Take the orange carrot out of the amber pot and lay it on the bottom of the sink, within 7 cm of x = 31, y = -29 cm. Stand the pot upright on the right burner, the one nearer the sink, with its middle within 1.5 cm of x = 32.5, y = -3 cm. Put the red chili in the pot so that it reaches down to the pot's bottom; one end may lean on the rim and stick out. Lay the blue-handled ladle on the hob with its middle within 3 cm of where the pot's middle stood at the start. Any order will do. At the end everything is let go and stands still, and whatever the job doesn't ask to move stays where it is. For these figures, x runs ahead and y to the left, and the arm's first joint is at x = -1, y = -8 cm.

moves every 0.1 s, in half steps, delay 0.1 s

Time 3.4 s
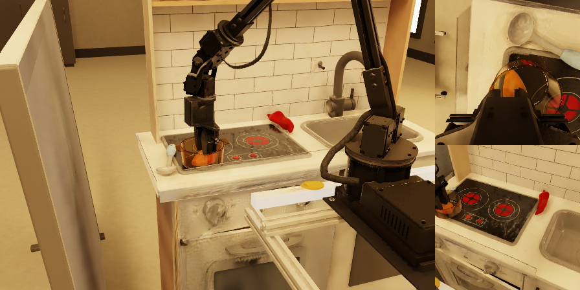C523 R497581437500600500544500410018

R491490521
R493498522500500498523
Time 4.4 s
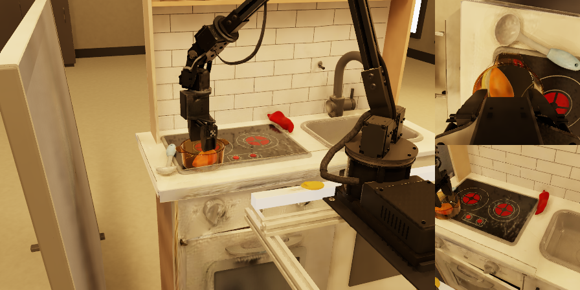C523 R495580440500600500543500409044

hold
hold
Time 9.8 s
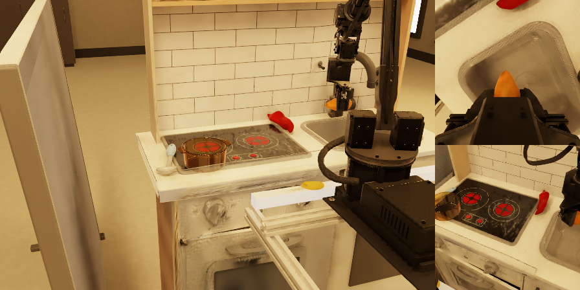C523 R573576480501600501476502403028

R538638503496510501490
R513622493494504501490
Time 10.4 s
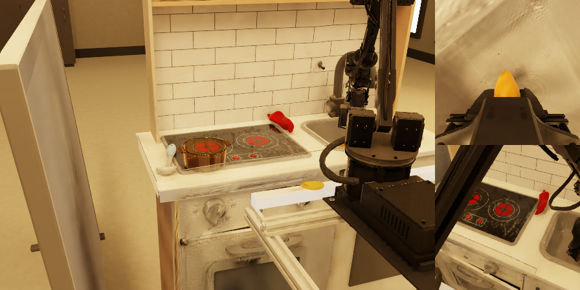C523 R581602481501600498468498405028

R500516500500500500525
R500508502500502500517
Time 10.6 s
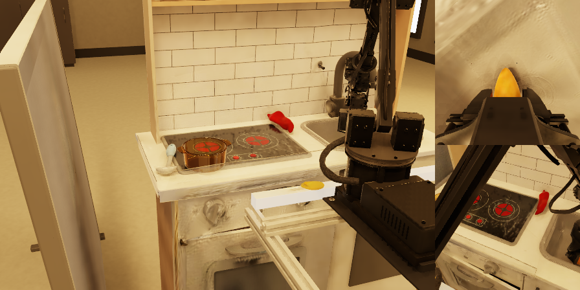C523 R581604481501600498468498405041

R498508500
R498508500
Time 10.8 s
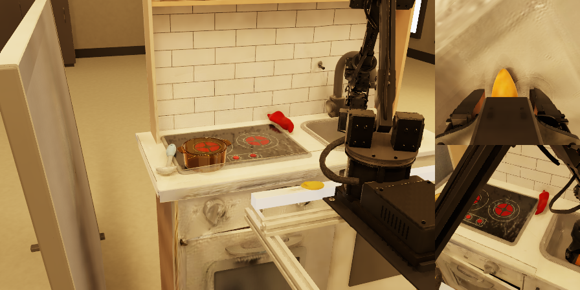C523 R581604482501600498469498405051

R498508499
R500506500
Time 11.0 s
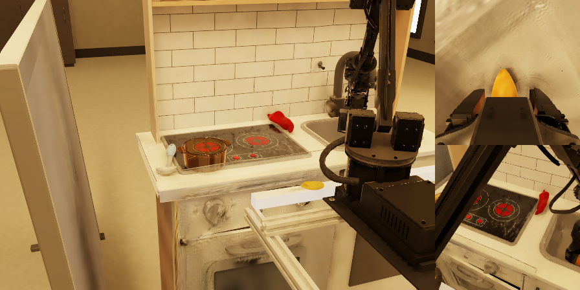C523 R581604481501600498469498405051

hold
hold
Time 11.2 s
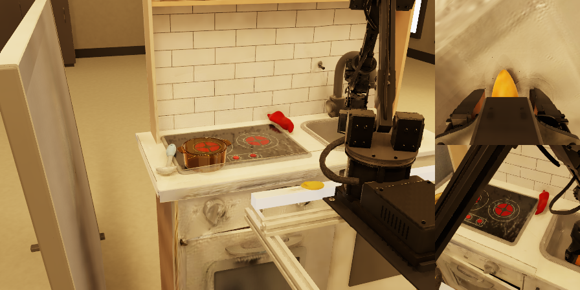C523 R581605481501600498469498405051

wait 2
R499472496
R499442488
R483408498
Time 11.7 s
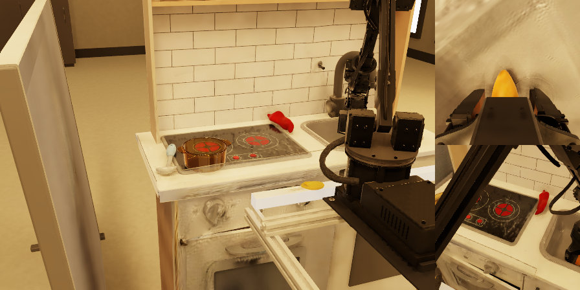C523 R581604481501600498469499405051

R471370516
R431388530504532499500
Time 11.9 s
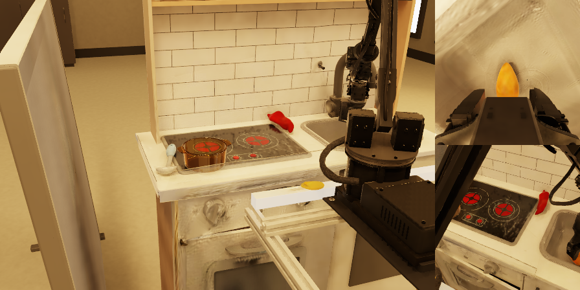C523 R581595481500600496467497406051

R396414539506566499500
R367452538502566500500
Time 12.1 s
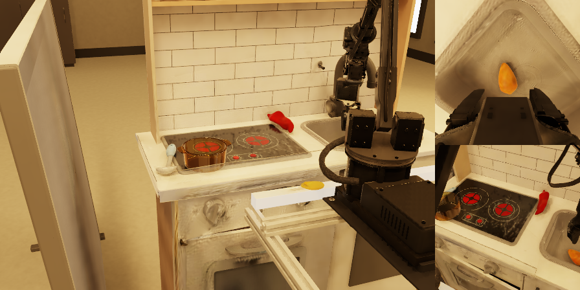C523 R575585484500600498447498415051

R354476535500558500500
R367482530498550499500
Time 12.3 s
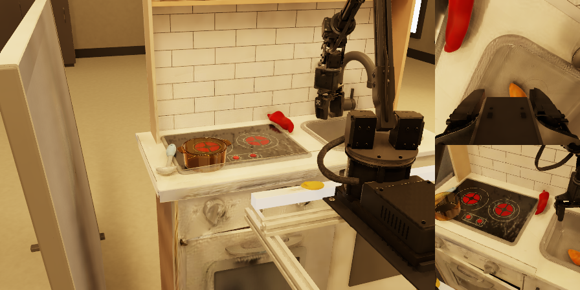C523 R563580488501600500426500433051

R379482527498544500500
R416504517498528500500
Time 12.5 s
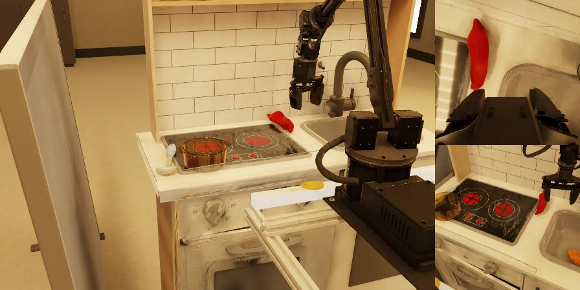C523 R551577492500600501414501449051

R447522511498512499500
R476520502496504499500
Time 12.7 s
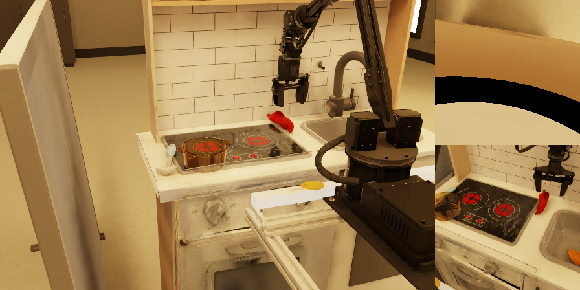C523 R544577494500600502410501457051

R491510498
hold
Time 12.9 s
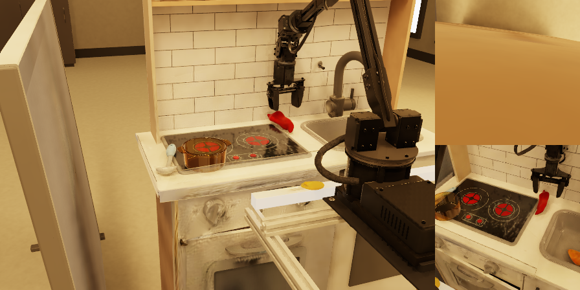C523 R542579495500600501409501458051

R499498496
R499500494
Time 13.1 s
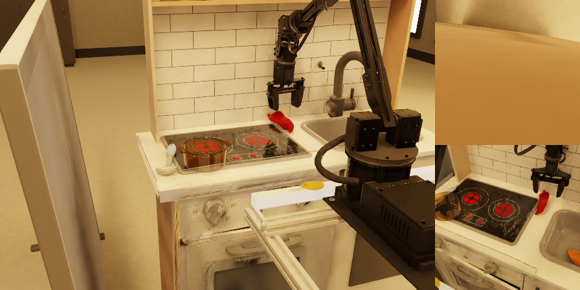C523 R542579495500600501409501458051

R499498496
R499500496
hold
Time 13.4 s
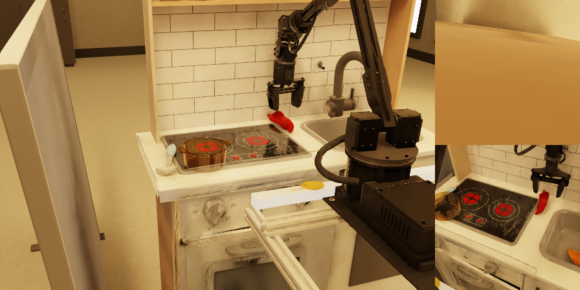C523 R542579495500600501409501458051

hold
hold
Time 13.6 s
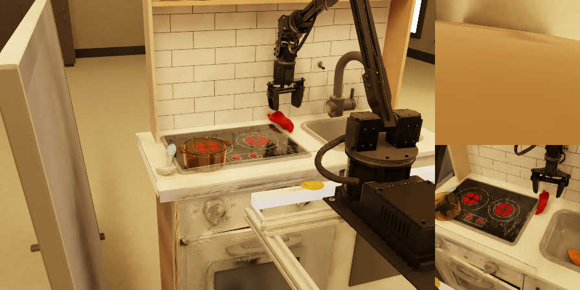C523 R542580494500600500409500458051

R496526493
R495552487
R496556491
R498552490
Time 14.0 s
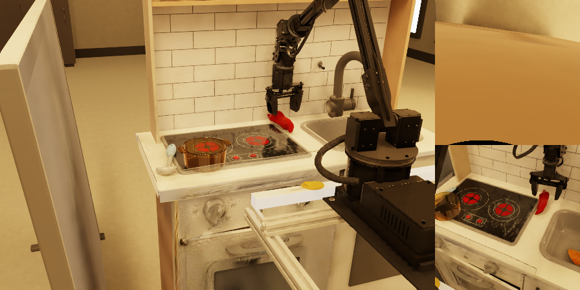C523 R542584494500600501409501458051

R499530496500502498464
R501514496500502498464
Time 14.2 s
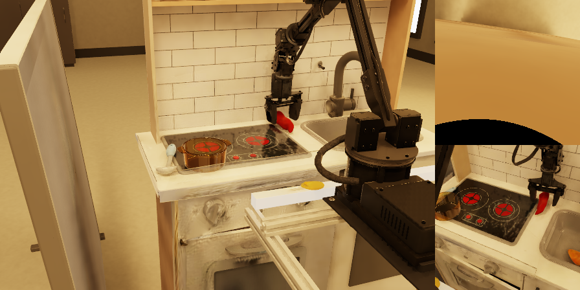C523 R541588493501600500409501458045

R499506496500500500476
R500504498500500502489
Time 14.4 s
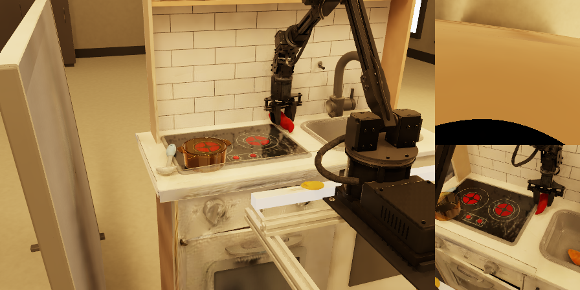C523 R541588493501600500409501459026

R502504500500500500490
R502504500500500500490
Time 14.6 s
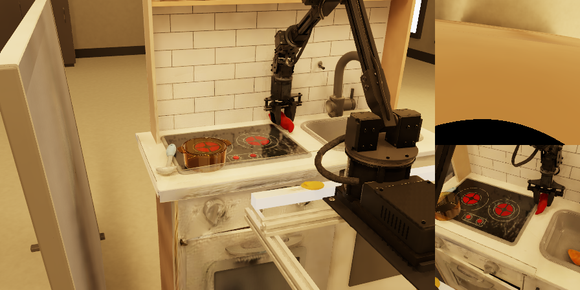C523 R541588493501600500409501459025

R500504498
R500468502
R502428508
R502424508
R501432510
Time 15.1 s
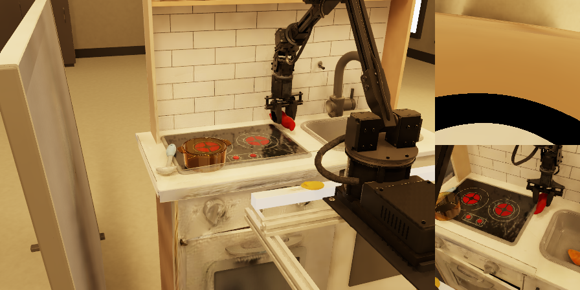C523 R541585492501600496409499459025

R502454508
R501476506
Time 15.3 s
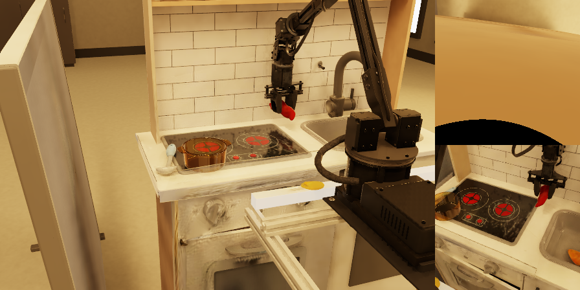C523 R541580492501600497409500459025

R503486503
R503488503
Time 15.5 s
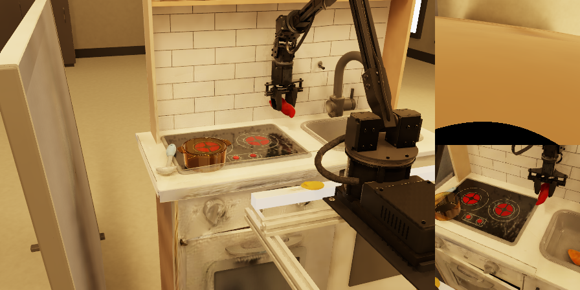C523 R541579493501600498409500459025

R500488502
R500488502
R501490504
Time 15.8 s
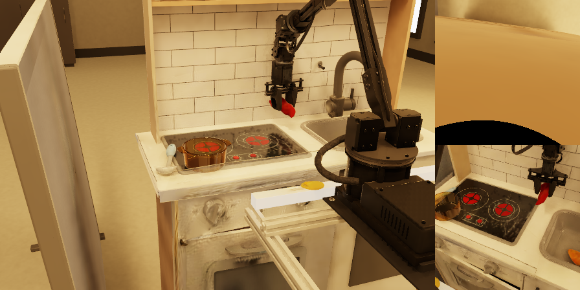C523 R541579492501600497409500459025

R501494504
hold
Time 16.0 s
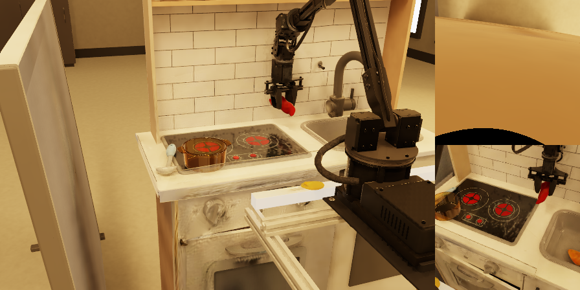C523 R541578493501600498409500459025

hold
hold
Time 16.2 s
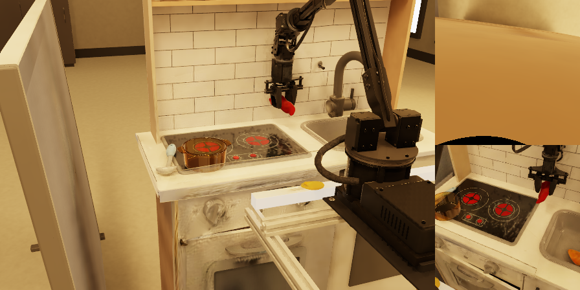C523 R541578493501600498409500459025

R493502481499492494490
R482506461496484491490
R458498434490468484490
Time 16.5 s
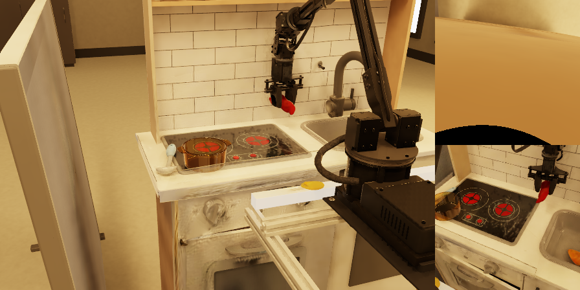C523 R541577492502600498409500458025

R437494413482456478490
R417488401481446476490
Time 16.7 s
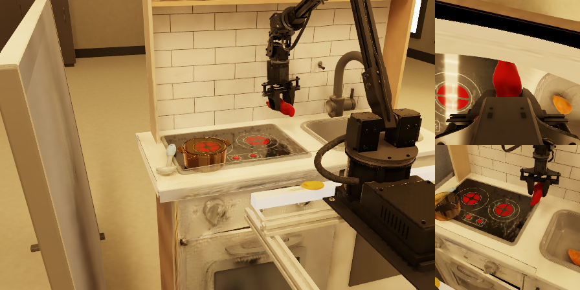C523 R538577485508599494414504449025

R406486392480440472490
R405488386478436471490
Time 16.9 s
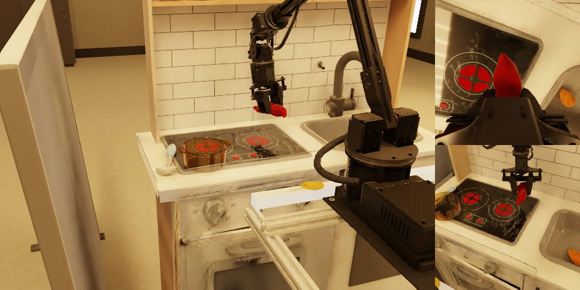C523 R531576476518598490424507435025

R404488384478436471490
R403490386478436471490
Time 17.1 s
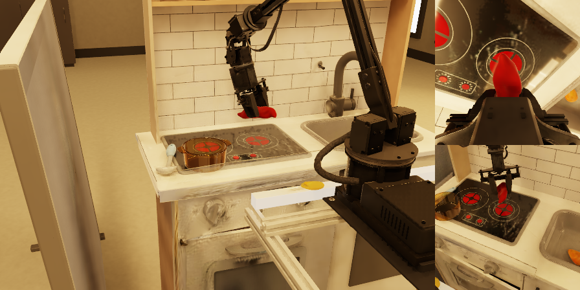C523 R522574466530594487439508421025

R402494391480434470490
R410506397480436472490
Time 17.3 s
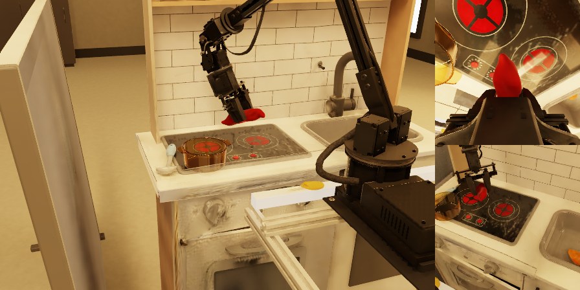C523 R514572456542590487457507410025

R417514399480438472490
R446544427487460483490
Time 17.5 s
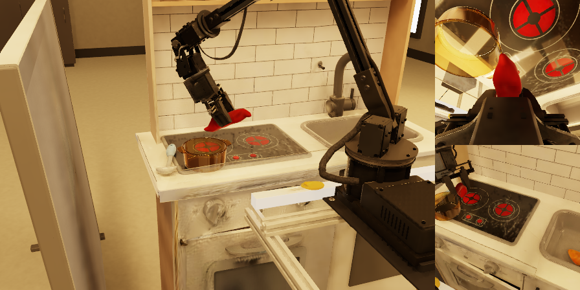C523 R506571446551585490476503403025

R472568455496482493490
R493562479499494496490
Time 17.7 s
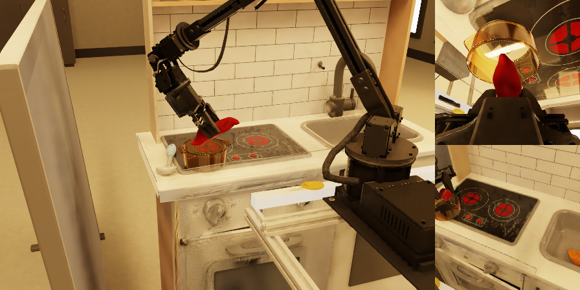C523 R501574440557582494489501401025

R500546494
R505528497499500496514
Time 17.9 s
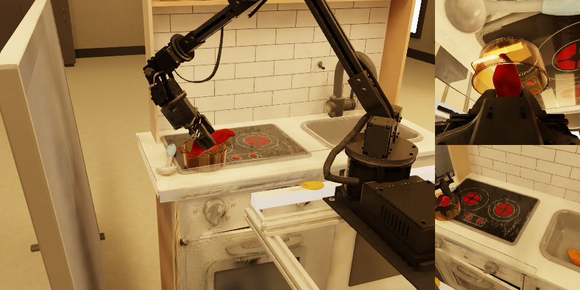C523 R500579439557582495491500400025

R505518497500500498514
R503512497500500498510
